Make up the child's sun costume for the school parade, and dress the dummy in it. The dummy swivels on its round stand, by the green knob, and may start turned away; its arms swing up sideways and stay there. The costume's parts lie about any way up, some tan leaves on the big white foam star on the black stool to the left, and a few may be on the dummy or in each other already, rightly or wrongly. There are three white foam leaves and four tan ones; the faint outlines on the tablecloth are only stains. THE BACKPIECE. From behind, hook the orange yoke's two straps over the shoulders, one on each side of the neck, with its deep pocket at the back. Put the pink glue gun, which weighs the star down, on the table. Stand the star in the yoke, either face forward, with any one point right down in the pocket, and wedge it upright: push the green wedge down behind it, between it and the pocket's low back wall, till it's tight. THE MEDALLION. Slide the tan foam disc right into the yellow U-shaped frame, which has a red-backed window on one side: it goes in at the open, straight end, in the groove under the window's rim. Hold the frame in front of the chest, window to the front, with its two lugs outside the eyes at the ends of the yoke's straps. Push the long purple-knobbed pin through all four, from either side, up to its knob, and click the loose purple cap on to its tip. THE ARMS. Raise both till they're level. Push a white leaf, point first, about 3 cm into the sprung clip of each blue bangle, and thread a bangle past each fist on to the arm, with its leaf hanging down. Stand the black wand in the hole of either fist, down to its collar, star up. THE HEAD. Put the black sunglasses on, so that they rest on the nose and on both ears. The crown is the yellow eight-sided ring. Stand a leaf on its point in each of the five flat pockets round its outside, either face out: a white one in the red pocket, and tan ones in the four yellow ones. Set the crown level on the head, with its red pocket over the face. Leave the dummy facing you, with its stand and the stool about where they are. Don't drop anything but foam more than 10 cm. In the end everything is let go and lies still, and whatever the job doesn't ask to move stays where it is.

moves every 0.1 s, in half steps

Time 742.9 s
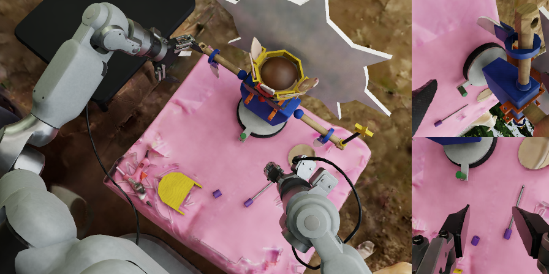C575 R551768301493590544580531449047e603703187 L500774370562578498566449556100e404729294

L485534433513522511500
L487534432514522513500
L486532430516522514500
L489524440513520511500e450468490
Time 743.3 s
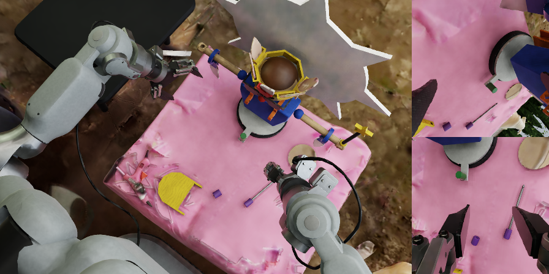C575 R551768301493590544580531449047e603703187 L497780357555584498577451540100e396727289

L490526438513522511500e447460498
L483530437517524516500
L490526442510520511500
L493522443510520511500
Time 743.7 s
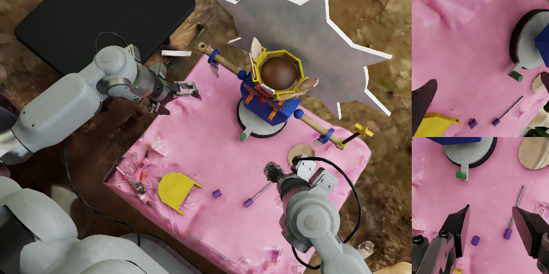C575 R551768301493590544580531449047e603703187 L494785347547588499586455525100e389722288

L488526443516524514500e466464504
L496520445510520511500e469462509
L489524445510520511500
L486528439515524512500
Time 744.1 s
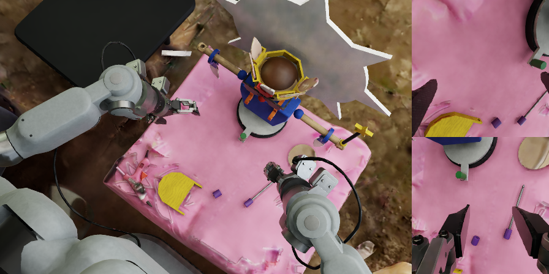C575 R551768301493590544580531449047e603703187 L492790338540592502591460508100e384717288

L491522444510520511500
L495520442510520511500e484476508
L489526440514524513500e483474511
L493522443508520511500
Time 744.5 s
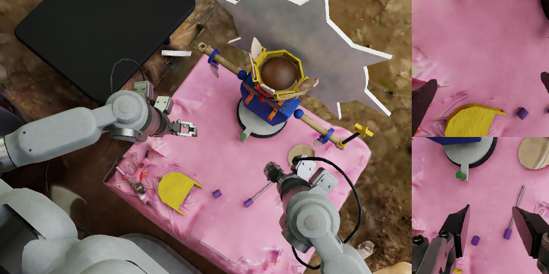C575 R551768301493590544580531449047e603703187 L490795328532595505594468492100e382714288

L493524443510518511500
L487526441515522512500
L494524436507520510500e495490503
L492524437507518510500e497494504
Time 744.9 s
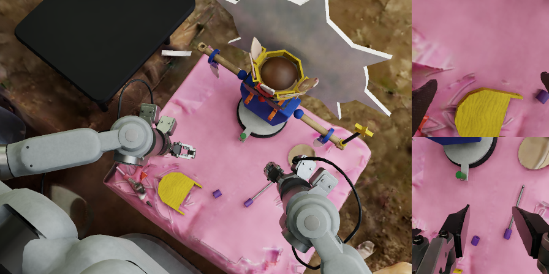C575 R551768301493590544580531449047e603703187 L488800318526596510595477477100e381714287

L486526442514522513500
L490522438508520511500
L493524434507520510500
L489524440512520510500
